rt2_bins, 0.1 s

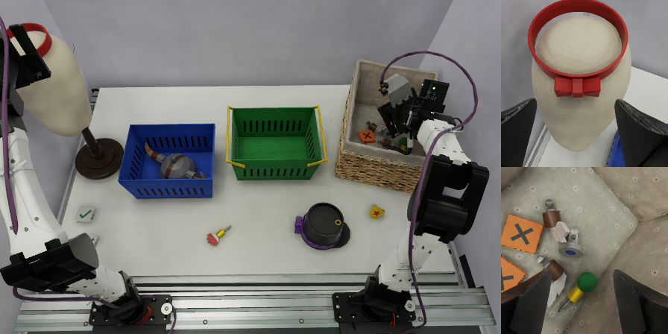R 501 -439 141, 77 5 -64, 37 -85 38, 58. L 385 465 468, 91 35 -24, 37 -93 4, 73. Camera -162 3 941, 53 0 -85, -1 -100 0

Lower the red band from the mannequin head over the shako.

0 128 128 128 128 128 128 101 128 128 128 128 128 128 59
